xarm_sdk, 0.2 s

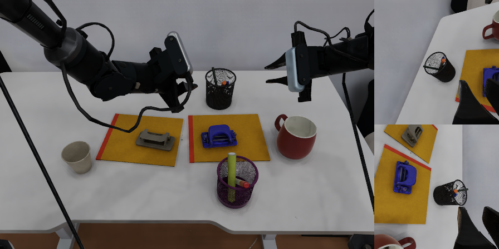R 400 -200 224, 49 64 -59, 71 10 69, 24. L 382 -13 220, 56 -67 -49, -81 -35 -46, 24. Camera -128 -15 603, 70 1 -71, 0 -100 -1
right.set_servo_cartesian([399.8, -199.9, 224.4, 130.4, -24.3, 123.5])
right.set_gripper_position(207)
left.set_servo_cartesian([382.5, -13.1, 220.0, -136.5, -47.5, -101.9])
left.set_gripper_position(208)

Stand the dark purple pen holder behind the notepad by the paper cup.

right.set_servo_cartesian([334.9, -201.0, 219.2, 132.3, -21.5, 125.2])
right.set_gripper_position(203)
left.set_servo_cartesian([307.8, -16.6, 214.1, -139.6, -47.3, -95.7])
left.set_gripper_position(207)
